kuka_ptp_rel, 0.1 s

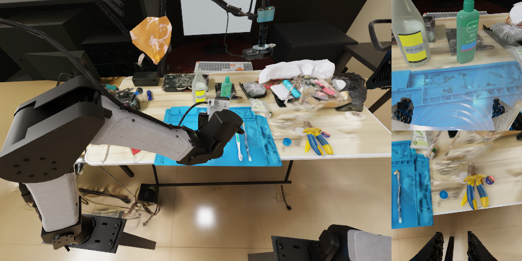R joints -14 78 100 -83 -6 -12, 283 -359 312, 48 -1 -88, -2 -100 0, 23. L joints -59 118 66 23 -52 -22, 373 -47 112, 95 -5 -30, -6 -100 -2, 68. Camera -23 -31 511, 62 10 -78, 10 -99 -5

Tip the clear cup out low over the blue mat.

R: GRIP(23.6)
L: PTP_REL {A1 0.34, A2 2.00, A3 -0.39, A4 3.97, A5 0.33, A6 1.61}
L: GRIP(63.8)
